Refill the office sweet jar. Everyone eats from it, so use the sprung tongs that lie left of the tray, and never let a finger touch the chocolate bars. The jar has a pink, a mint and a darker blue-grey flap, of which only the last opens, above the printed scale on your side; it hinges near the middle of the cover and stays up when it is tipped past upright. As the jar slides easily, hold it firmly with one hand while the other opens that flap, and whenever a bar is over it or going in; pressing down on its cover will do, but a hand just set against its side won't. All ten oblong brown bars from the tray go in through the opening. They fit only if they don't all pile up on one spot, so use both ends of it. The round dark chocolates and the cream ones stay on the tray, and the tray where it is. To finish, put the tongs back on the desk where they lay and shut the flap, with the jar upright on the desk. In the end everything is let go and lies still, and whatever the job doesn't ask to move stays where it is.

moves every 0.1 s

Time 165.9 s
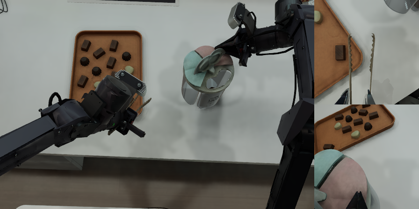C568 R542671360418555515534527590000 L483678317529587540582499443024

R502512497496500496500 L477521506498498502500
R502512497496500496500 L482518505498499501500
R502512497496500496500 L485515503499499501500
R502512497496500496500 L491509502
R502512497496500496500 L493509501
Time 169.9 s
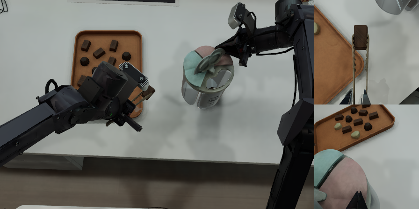C568 R542671360418554515534527590000 L487673320534587535572499431016

R502512497496500495500 L542466488501516499490
R502512497496500496500 L540467491501515499490
R502512497496500496500 L537470492501514499490
R502512497496500496500 L532477496500511500490
R502512497496500496500 L530483500500510500490
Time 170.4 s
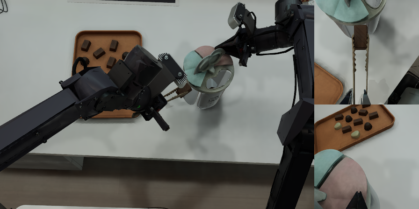C568 R542671360418555515534527590000 L504659317543586529557499418016

R502512497496500496500 L528490505500508500490
R502512497496500496500 L529493509501508499490
R502512497496500496500 L526496511501507499490
R502512497496500496500 L521498511500506500490
R502512497496500496500 L517500509500504500490
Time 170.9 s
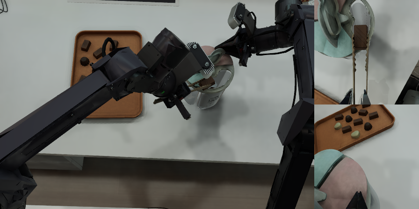C568 R542671360418555515534527590000 L518657322546585525547500412016

R502512497496500496500 L509500504
R502512497496500496500 L507499504
R502512497496500496500 L508498505500502499490
R502512497496500496500 L508500505
R502512497496500496500 L507501504
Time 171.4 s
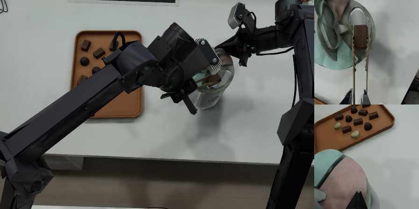C568 R542671360418555515534527590000 L522658325546585523545500411016

R502512497496500496500 L506499504500502499490
R502512497496500496500 L506498504
R502512497496500496500 L506499504
R502512497496500496500 L505499502
R502512497496500496500 L503499500
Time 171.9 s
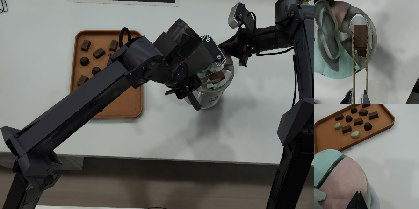C568 R542671360418555515534527590000 L524659328547585523544500410016

R502512497496500496500 L501498499
R502512497496500496500 L501497499
R502512497496500496500 L501497499
R502512497496500496500 L501498499
R502512497496500496500
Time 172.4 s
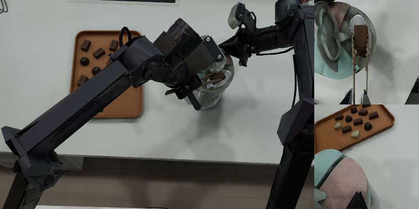C568 R542671360418555515534527590000 L524658327547585523544500410016

R502512497496500496500
R502512497496500496500 L501498500
R502512497496500496500
R502512497496500496500
R502512497496500496500
R502512497496500496500
R502512497496500496500
R502512497496500496500 L499503499500501500490
R502512497496500496500 L499507497
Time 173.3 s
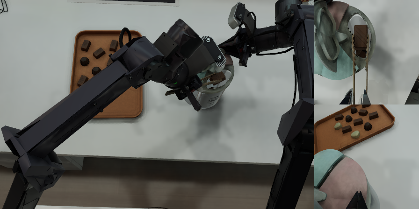C568 R542671360418555515534527590000 L524660327547586522543499410016

R502512497496500496500 L499508497
R502512497496500496500 L500505499
R502512497496500496500 L501501500501501499514
R502512497496500496500 L501499501501501499505
R502512497496500496500 L500498500
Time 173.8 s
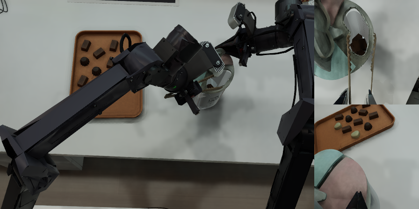C568 R542671360418555515534527590000 L524662326547585521542499409026

R502512497496500496500 L499498500501500499495
R502512497496500496500 L490489494500499500500
R502512497496500496500 L483480488
R502512497496500496500 L476483482500496501500
R502512497496500496500 L473491479499494501507
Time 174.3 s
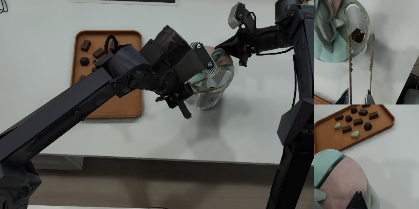C568 R542671360418555515534527590000 L518657321547585522543499410024

R502512497496500496500 L472498482498492502500
R502512497496500496500 L470500486498491501500
R502512497496500496500 L468504492499490502500
R502512497496500496500 L466506497499489502500
R502512497496500496500 L466509503499489502500
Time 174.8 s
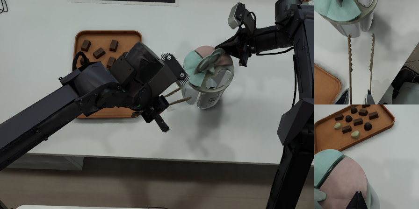C568 R542671360418555515534527590000 L503658315542587525554498416024

R502512497496500496500 L466511506499490502500
R502512497496500496500 L467512510499490502500
R502512497496500496500 L468513511499490502500
R502512497496500496500 L468514512499490502500
R502512497496500496500 L468514512499490502500
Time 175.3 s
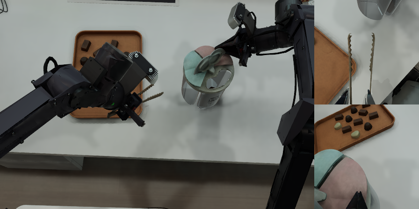C568 R542671360418555515534527590000 L489663319537589528565497424024

R502512497496500496500 L468513512499490502500
R502512497496500496500 L469513512499491502500
R502512497496500496500 L469514511498491502500
R502512497496500496500 L468515511498491502500
R502512497496500496500 L468515511498491502500
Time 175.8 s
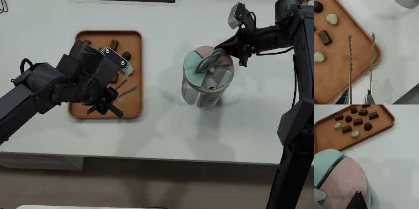C568 R542671360418555515534527590000 L473669325529591531577497436024

R502512497496500496500 L469514511499492502500
R502512497496500496500 L470514510499492502500
R502512497496500496500 L470514510498492502500
R502512497496500496500 L469514511498492502500
R502512497496500496500 L469514511498492502500
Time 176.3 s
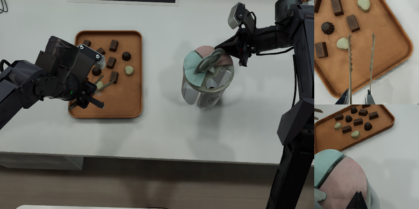C568 R542671360418555515534527590000 L458675331522592532585498447024

R502512497496500496500 L469515511498492502500
R502512497496500496500 L469516511498492502500
R502512497496500496500 L481512506498495502500
R502512497496500496500 L484512504498496501500
R502512497496500496500 L483512505498496501500
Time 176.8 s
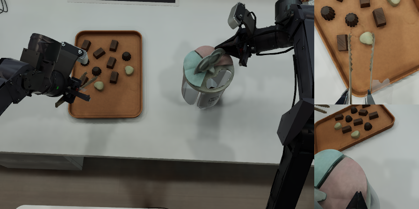C568 R542671360418555515534527590000 L448679335518593533589499455024

R502512497496500496500 L480514506498495502500
R502512497496500496500 L488510503498497502500
R502512497496500496500 L491510501498498501500
R502512497496500496500 L490511501498498501500
R502512497496500496500 L490511501499498501500
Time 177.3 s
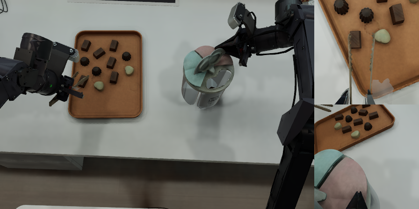C568 R542671360418555515534527590000 L442683337515593533592499460024

R502512497496500496500 L492510500499498501500
R502512497496500496500 L493510501
R502512497496500496500 L492509501498498501500
R502512497496500496500 L492510500
R502512497496500496500 L494509499
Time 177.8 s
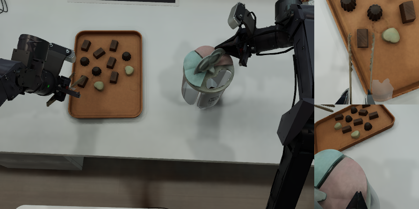C568 R542671360418555515534527590000 L439685338514594532593499462024

R502512497496500496500 L497507499
R502512497496500496500 L498505498
R502512497496500496500 L498504498
R502512497496500496500 L498504498
R502512497496500496500 L498505498
R502512497496500496500 L499504498
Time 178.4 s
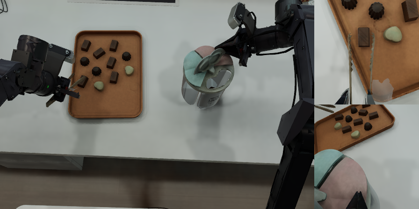C568 R542671360418555515534527590000 L439686338514594532593499462024

R502512497496500496500 L499502499
R502512497496500496500
R502512497496500496500
R502512497496500496500
R502512497496500496500
R502512497496500496500
R502512497496500496500
R502512497496500496500 L502509502
R502512497496500496500 L505517504499500501500
R502512497496500496500 L505519505
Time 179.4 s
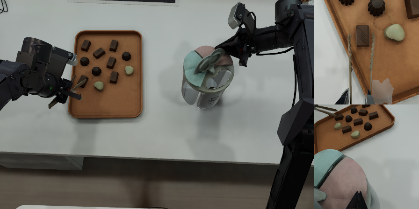C568 R542671360418555515534527590000 L439691339513595530592499462024

R502512497496500496500 L503515504
R502512497496500496500 L501508503501499500490
R502512497496500496500 L500503503
R502512497496500496500 L500500502501499500488
R502512497496500496500 L500499501500499500491
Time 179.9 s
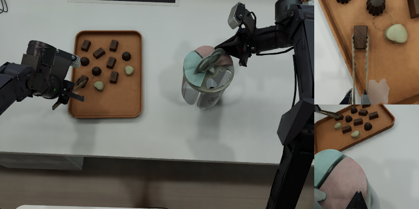C568 R542671360418555515534527590000 L440694339513595530592499462016

R502512497496500496500 L501482500501500500493
R502512497496500496500 L502466499501501500493
R502512497496500496500 L513463494503502499493
R502512497496500496500 L524470488503504498490
R502512497496500496500 L531480484502504498490
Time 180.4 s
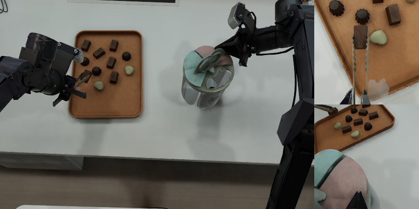C568 R542671360418555515534527590000 L446682337516593532591499458016

R502512497496500496500 L531484486502503498490
R502512497496500496500 L531485487503503498490
R502512497496500496500 L530484488503503498490
R502512497496500496500 L531483488503503498490
R502512497496500496500 L531484488503502498490
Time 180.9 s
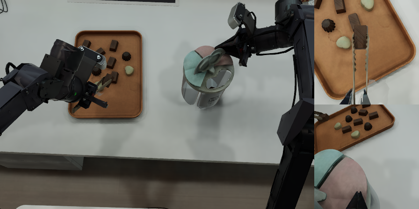C568 R542671360418555515534527590000 L460677330521592533587498452016

R502512497496500496500 L531485487503502498490
R502512497496500496500 L530484488504502498490
R502512497496500496500 L530484489504503498490
R502512497496500496500 L531483489503503497490
R502512497496500496500 L531484489503502498490
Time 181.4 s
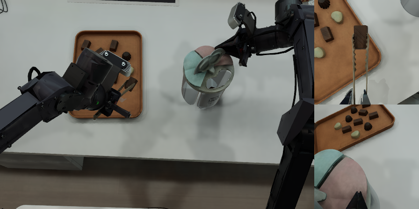C568 R542671360418555515534527590000 L477669323527589536583497445016

R502512497496500496500 L531486488503502498490
R502512497496500496500 L530487488503502498490
R502512497496500496500 L531486489503503498490
R502512497496500496500 L531486490503503498490
R502512497496500496500 L531486489503502498490
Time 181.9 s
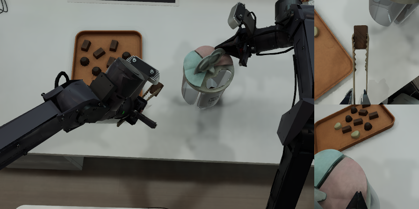C568 R542671360418555515534527590000 L493663317532587537579497439016

R502512497496500496500 L530486489503502498490
R502512497496500496500 L531486490503502499490
R502512497496500496500 L531487493504503499490
R502512497496500496500 L532488495504503498490
R502512497496500496500 L533491501503502498490
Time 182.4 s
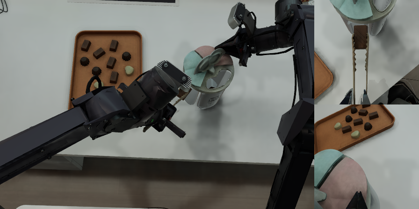C568 R542671360418555515534527590000 L509658312537585539575497434016

R502512497496500496500 L534493506503502498490
R502512497496500496500 L532497512503502499490
R502512497496500496500 L531498516503502499490
R502512497496500496500 L527500518503502499490
R502512497496500496500 L521501516503502499490
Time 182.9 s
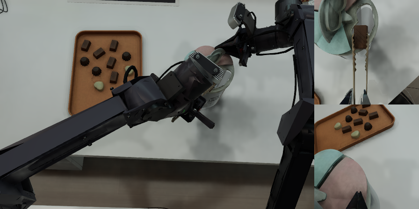C568 R542671360418555515534527590000 L523658318540583540573498432016

R502512497496500496500 L517500514502502499490
R502512497496500496500 L510498509
R502512497496500496500 L508498507
R502512497496500496500 L509498507
R502512497496500496500 L509499507502501499490
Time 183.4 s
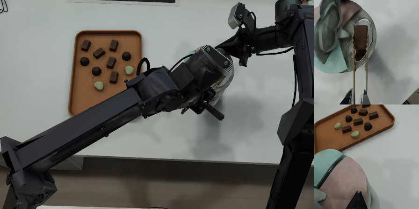C568 R542671360418555515534527590000 L530660323541582540572498430016

R502512497496500496500 L507499505
R502512497496500496500 L507497506
R502512497496500496500 L507497506
R502512497496500496500 L506498505
R502512497496500496500 L506499505501501500490
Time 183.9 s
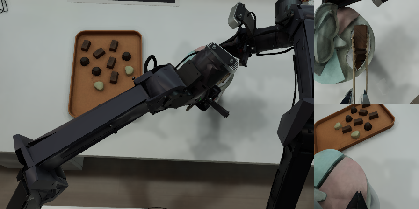C568 R542671360418555515534527590000 L533660325541581541571499430016

R502512497496500496500 L503498503
R502512497496500496500 L501497501
R502512497496500496500 L501496500
R502512497496500496500 L501496500
R502512497496500496500 L501497500
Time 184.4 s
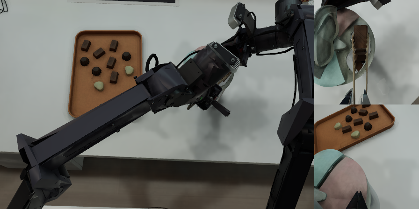C568 R542671360418555515534527590000 L533660326541581541571499429016

R502512497496500496500 L501497500
R502512497496500496500 L501498500
R502512497496500496500 L501498500
R502512497496500496500 L501498500
R502512497496500496500
R502512497496500496500
R502512497496500496500
R502512497496500496500
R502512497496500496500 L500502500
R502512497496500496500 L501505501
R502512497496500496500 L501507501
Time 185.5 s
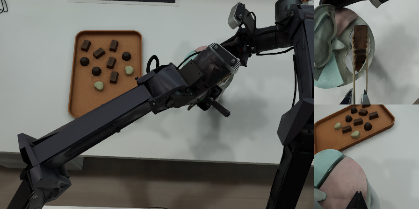C568 R542671360418555515534527590000 L534662326541581541571499429016

R502512497496500496500 L500506501
R502512497496500496500 L500503500500499499514
R502512497496500496500 L500499501500499499506
R502512497496500496500 L499497501
R502512497496500496500 L499498500500500499495
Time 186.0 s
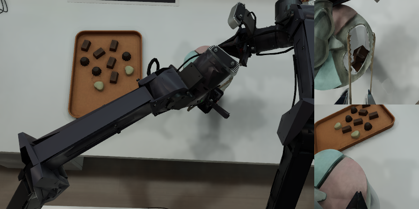C568 R542671360418555515534527590000 L534664326541581541571499429025

R502512497496500496500 L490490494
R502512497496500496500 L482483487500499500500
R502512497496500496500 L476483482500497500500
R502512497496500496500 L474491479499496500506
R502512497496500496500 L472499479498495501500
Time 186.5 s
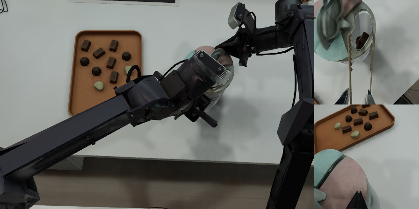C568 R542671360418555515534527590000 L524658318541582540572498431024

R502512497496500496500 L472500481499494501500
R502512497496500496500 L470501485499493501500
R502512497496500496500 L469503489499493500500
R502512497496500496500 L467508497499491501500
R502512497496500496500 L467511503499490501500
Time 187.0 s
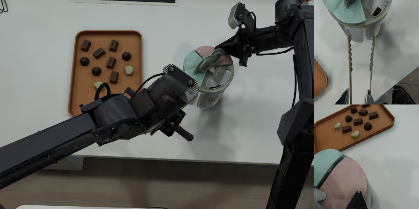C568 R542671360418555515534527590000 L510659311536583542578497438024

R502512497496500496500 L468515510498490501500
R502512497496500496500 L470517515498490502500
R502512497496500496500 L473518517498490501500
R502512497496500496500 L473518518498490501500
R502512497496500496500 L474518518498491501500
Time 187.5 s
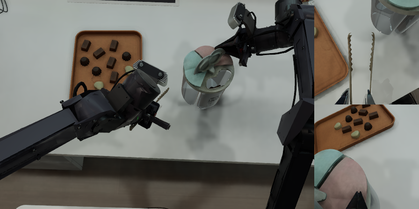C568 R542671360418555515534527590000 L497666317528585544586498449024

R502512497496500496500 L474518518497491501500
R502512497496500496500 L474518517497491501500
R502512497496500496500 L474518517497491501500
R502512497496500496500 L475518517498491501500
R502512497496500496500 L474518517498491501500
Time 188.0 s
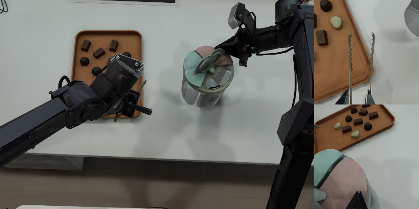C568 R542671360418555515534527590000 L484674326521587545592498462024

R502512497496500496500 L474519518497491501500
R502512497496500496500 L474519518497491501500
R502512497496500496500 L484514511498495501500
R502512497496500496500 L486514508497496501500
R502512497496500496500 L486515509497496501500
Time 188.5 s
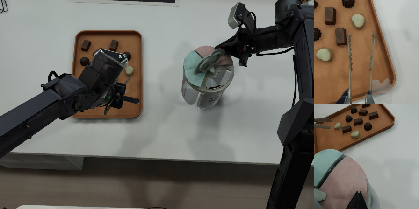C568 R542671360418555515534527590000 L474680334515588544596497473024

R502512497496500496500 L483516510497495502500
R502512497496500496500 L489512505498497502500
R502512497496500496500 L492511503499498501500
R502512497496500496500 L492512502
R502512497496500496500 L491512502498498501500
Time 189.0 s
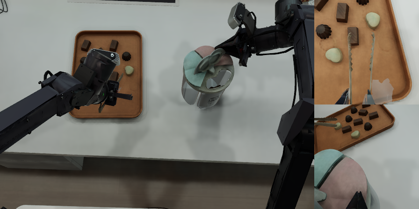C568 R542671360418555515534527590000 L469685336512589544598498478024

R502512497496500496500 L492510502
R502512497496500496500 L493510502
R502512497496500496500 L494511501498499502500
R502512497496500496500 L494511501
R502512497496500496500 L493510501
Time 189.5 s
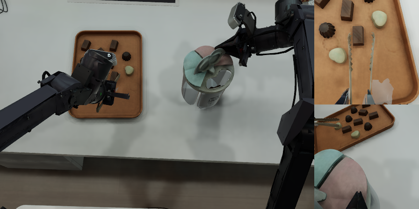C568 R542671360418555515534527590000 L467687338511589543598498479024

R502512497496500496500 L494508501
R502512497496500496500 L497506500
R502512497496500496500 L498505499
R502512497496500496500 L498505499
R502512497496500496500 L498505499
R502512497496500496500 L498505499
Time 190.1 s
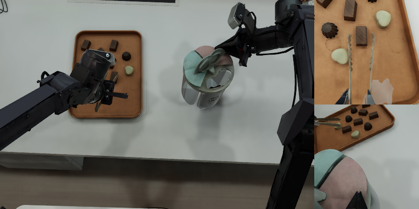C568 R542671360418555515534527590000 L466688338511590543598498480024

R502512497496500496500 L499504499
R502512497496500496500 L499503499
R502512497496500496500 L499502499
R502512497496500496500
R502512497496500496500
R502512497496500496500
R502512497496500496500
R502512497496500496500 L500508505500499500500
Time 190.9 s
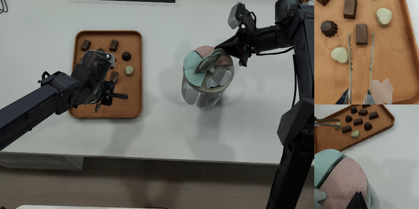C568 R542671360418555515534527590000 L466689338510590542598499480024

R502512497496500496500 L501516511
R502512497496500496500 L502519510501499499500
R502512497496500496500 L502516507
R502512497496500496500 L503507504502500499490
R502512497496500496500 L502501503
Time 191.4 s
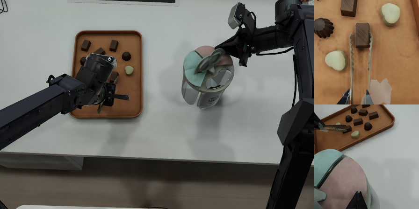C568 R542671360418555515534527590000 L466697340509590542598499481019

R502512497496500496500 L501498503501500499488
R502512497496500496500 L501498502501500500491
R502512497496500496500 L501482500501502500493
R502512497496500496500 L500467500501503500493
R502512497496500496500 L513457490502510499493
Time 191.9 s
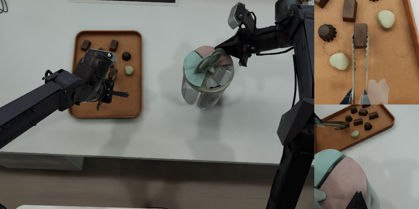C568 R542671360418555515534527590000 L466692341510590542598499479016

R502512497496500496500 L525456480502516498490
R502512497496500496500 L536462471502520498490
R502512497496500496500 L538467470502521499490
R502512497496500496500 L539469472502521499490
R502512497496500496500 L538468473502521499490
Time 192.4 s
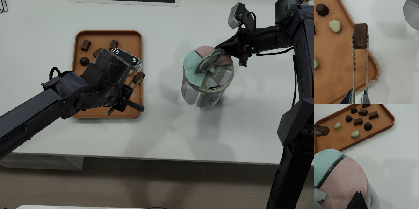C568 R542671360418555515534527590000 L484673328526588539586498449016

R502512497496500496500 L539467474503521499490
R502512497496500496500 L539467473503522498490
R502512497496500496500 L537472477502520499490
R502512497496500496500 L534477480501518500490
R502512497496500496500 L532483487501516500490
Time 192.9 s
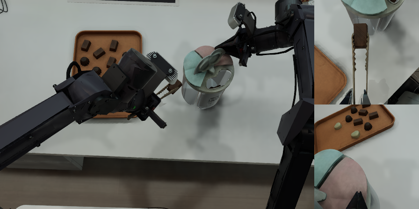C568 R542671360418555515534527590000 L502659317539586533565499424016

R502512497496500496500 L531485492501514499490
R502512497496500496500 L531490502501513499490
R502512497496500496500 L532494507501512499490
R502512497496500496500 L528498512501510499490
R502512497496500496500 L522500511501508500490
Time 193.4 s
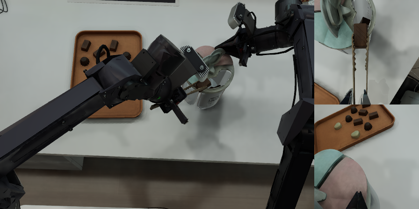C568 R542671360418555515534527590000 L516657320545585526551500414016

R502512497496500496500 L517500511501507500490
R502512497496500496500 L510499506500504499490
R502512497496500496500 L508500505500503499490
R502512497496500496500 L509499505500503499490
R502512497496500496500 L509499506500503499490
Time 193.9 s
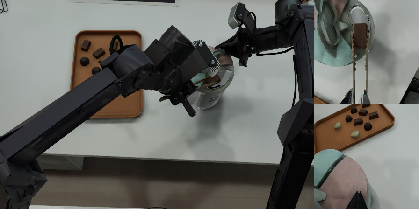C568 R542671360418555515534527590000 L521658324547585524546500411016

R502512497496500496500 L506499504
R502512497496500496500 L506499504500502499490
R502512497496500496500 L507499504
R502512497496500496500 L507499504500502499490
R502512497496500496500 L505499503
